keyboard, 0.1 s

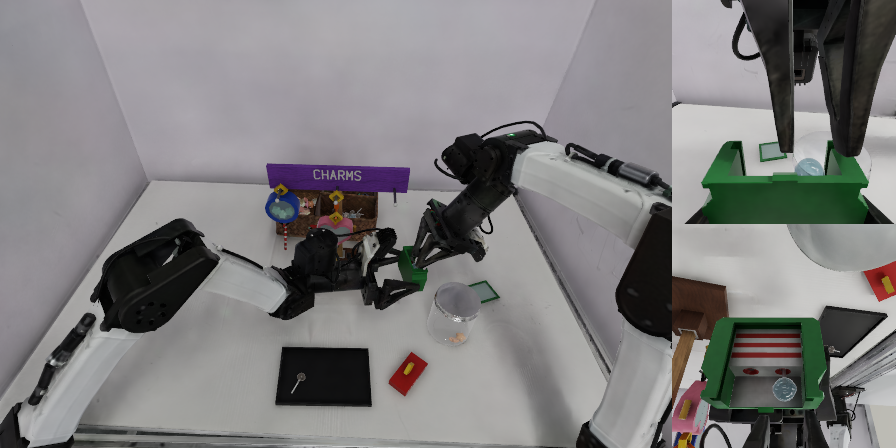R 163 499 476, -52 85 -6, 15 2 -99, 18. L 146 553 485, 99 5 16, 16 2 -99, 74. Camera 691, 1 67 75, 100 -2 0

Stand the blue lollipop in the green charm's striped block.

R> r3 s1 x1 L> s1 x6
